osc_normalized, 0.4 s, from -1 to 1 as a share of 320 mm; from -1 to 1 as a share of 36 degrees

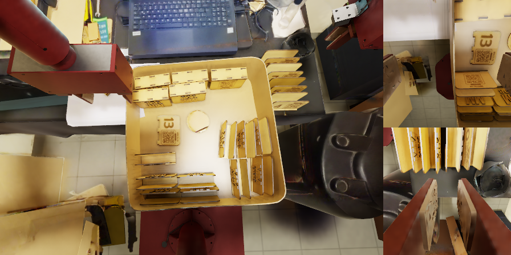R 628 -318 206, -1 0 -100, 100 2 -1, 15. L 503 171 198, 1 0 -100, 1 -100 0, 74. Base. Head 0 78. Camera 358 1 559, 21 -1 -98, -1 -100 0

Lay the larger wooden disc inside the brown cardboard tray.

done
